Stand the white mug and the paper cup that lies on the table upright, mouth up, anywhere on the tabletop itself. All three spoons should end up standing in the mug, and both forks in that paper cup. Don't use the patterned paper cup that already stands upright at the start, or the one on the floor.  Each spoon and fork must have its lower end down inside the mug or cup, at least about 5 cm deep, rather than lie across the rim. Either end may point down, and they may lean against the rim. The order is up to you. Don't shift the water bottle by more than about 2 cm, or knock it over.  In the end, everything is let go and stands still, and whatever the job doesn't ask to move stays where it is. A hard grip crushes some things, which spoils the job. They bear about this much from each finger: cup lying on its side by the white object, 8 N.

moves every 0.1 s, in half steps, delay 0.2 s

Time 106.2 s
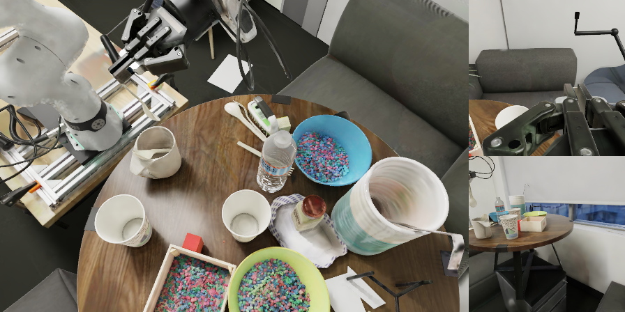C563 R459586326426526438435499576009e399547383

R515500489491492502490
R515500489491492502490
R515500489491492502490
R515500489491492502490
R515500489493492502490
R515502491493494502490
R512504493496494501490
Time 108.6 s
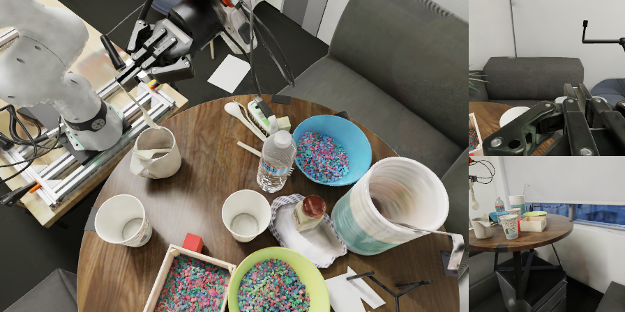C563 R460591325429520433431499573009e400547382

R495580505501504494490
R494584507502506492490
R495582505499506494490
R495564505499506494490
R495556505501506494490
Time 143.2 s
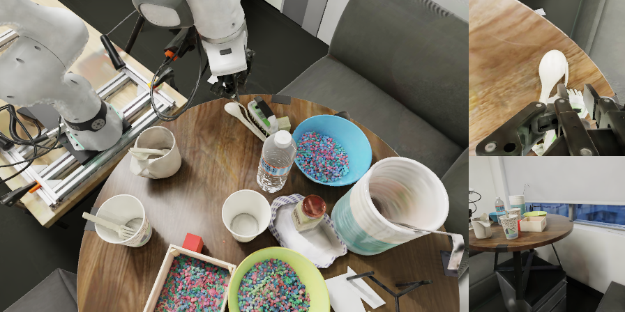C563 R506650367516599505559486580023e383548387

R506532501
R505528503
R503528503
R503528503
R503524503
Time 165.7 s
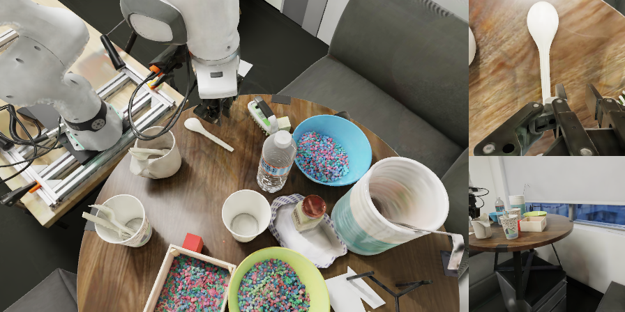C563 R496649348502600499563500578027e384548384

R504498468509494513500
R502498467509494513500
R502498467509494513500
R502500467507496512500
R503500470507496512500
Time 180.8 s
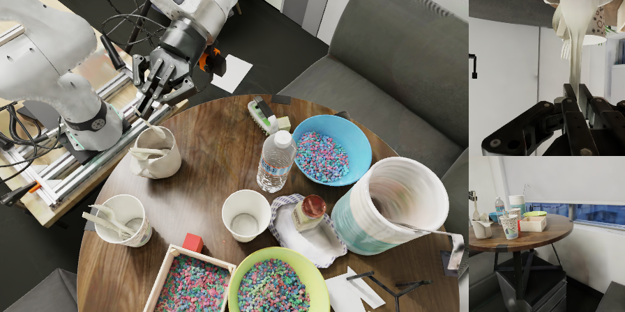C563 R462612325452532418587504451011e384553406

R498554500500500492490
R498552500499498494490
R498548500499498494490
R498540500499498494490
R498536500500500492490
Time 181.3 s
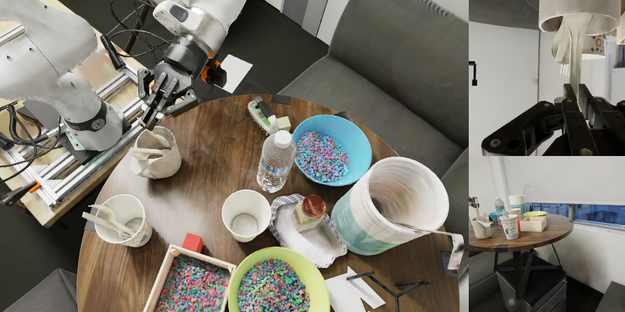C563 R462620325452532418587504450011e387552405

R498536500500500492490
R498538500500500492490
R498540500499498494490
R498534501499498494517
R496528501499498494517
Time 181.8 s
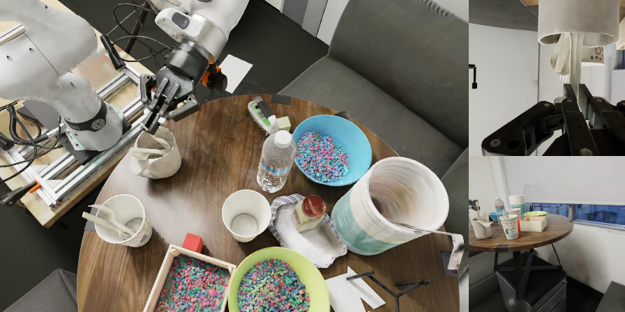C563 R462623325452532419587504450011e388551404

R496522499499498494517
R496520499500498492508
R496520499500498492500
R496520499498500493500
R496518499498500493500
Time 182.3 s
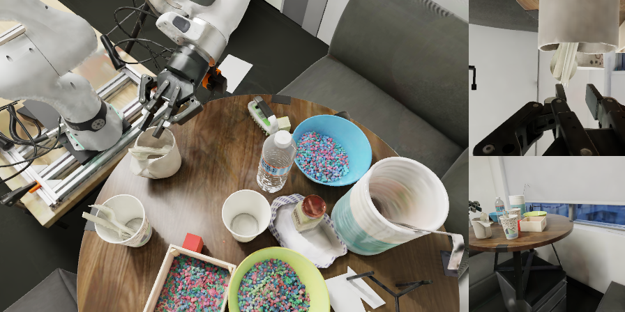C563 R462625325452532418587504451028e389551403

R496518499499500494500
R496518499499500494500
R496516499499498494500
R496516501499498494500
R496516501499498494500
R496516501499498494500
R496516501499498494500
R496516501499498494500
R496514501499500494500
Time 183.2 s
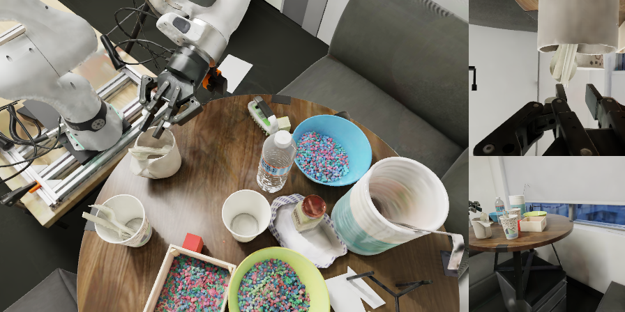C563 R462625325452532418587504450027e390551403

R496510501
R496504501
hold
hold
hold
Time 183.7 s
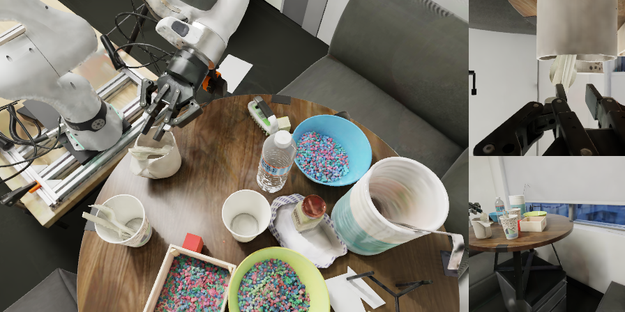C563 R462627325453533418587502450027e389551403

hold
hold
hold
hold
hold
hold
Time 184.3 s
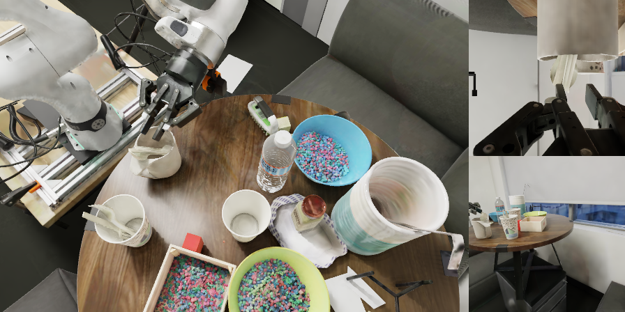C563 R461627325453534418587501450027e389552404

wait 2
R507490512
R515480524
R523458541
R530436553
R531412557500500502540
R529400557501502504540
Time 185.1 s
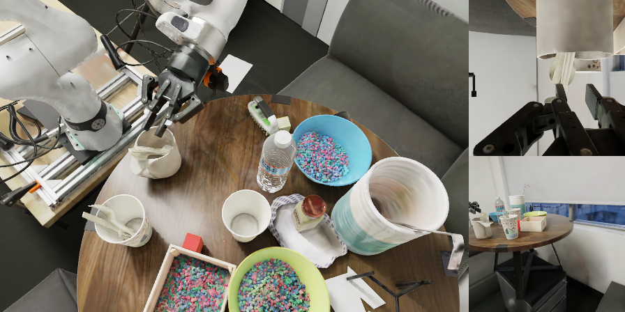C563 R463626327454534418587500451027e388552405

R523400547501502504540
R517406539503502505540
R508434525503504505537
R502458517502504507528
R498478510502504507518
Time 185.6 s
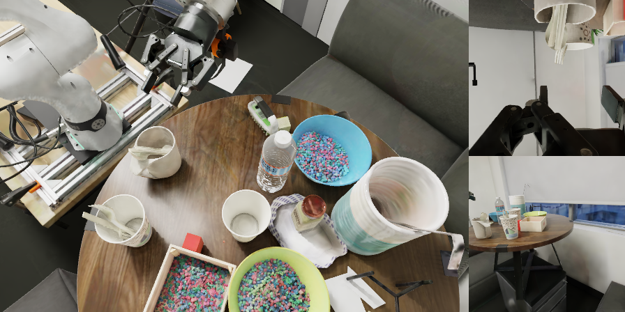C563 R468611335456533417588498452064e386553407

R499486506502504507508
R499488506502504507500
R499488506502504507500
R499488506502504507500
R499488504502504507500
R499488504503504505500
R501490504503502505500
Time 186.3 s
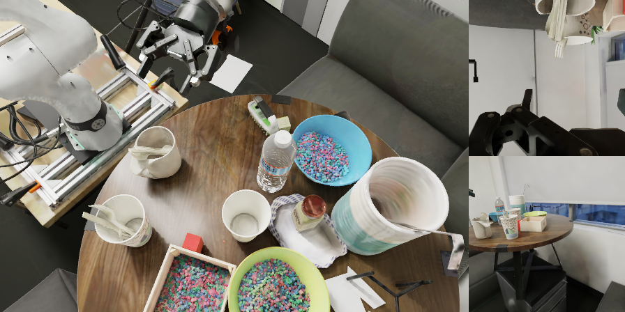C563 R468608336455533417588498452087e385553407

R501494502
R501494502
R501494502
R501494502
R501494502
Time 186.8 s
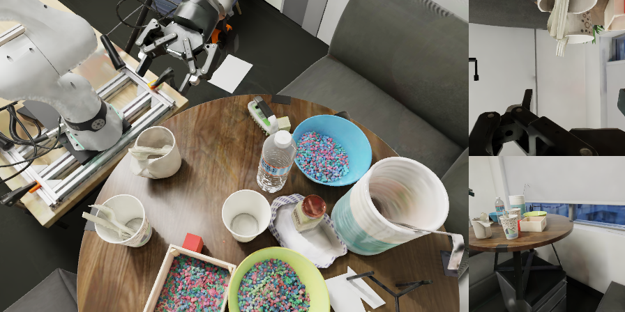C563 R468607336455533417588499452087e386553407

R501494502
R501496502
hold
hold
hold
hold
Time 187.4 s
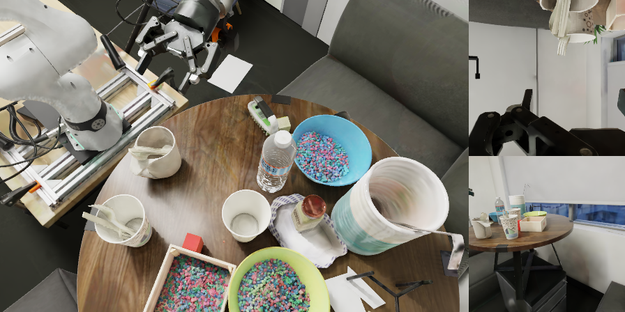C563 R468607337454533418587501451087e386553407

hold
hold
hold
hold
hold
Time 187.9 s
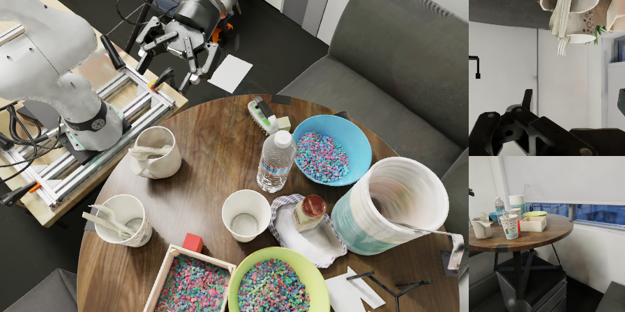C563 R468607337454533418587501451087e386553406

hold
hold
hold
hold
hold
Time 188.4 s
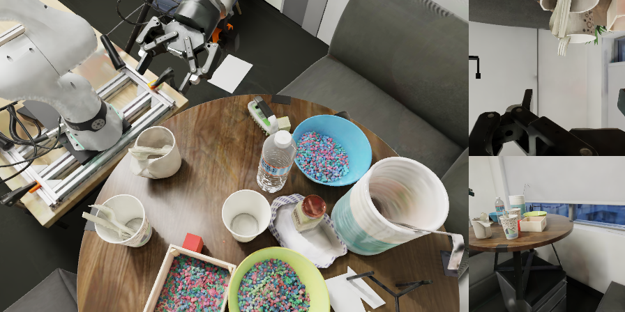C563 R468607337453533418587501451087e387553406

hold
hold
hold
hold
hold
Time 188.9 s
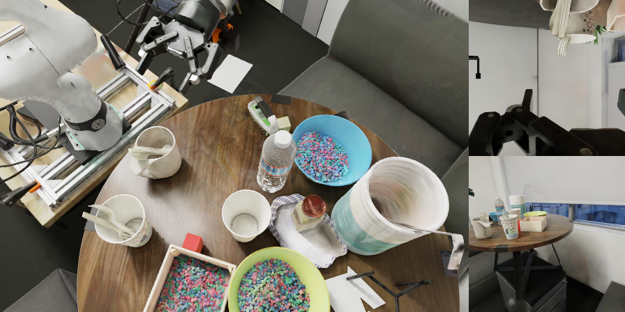C563 R468607337453533418587501451087e387553407

done
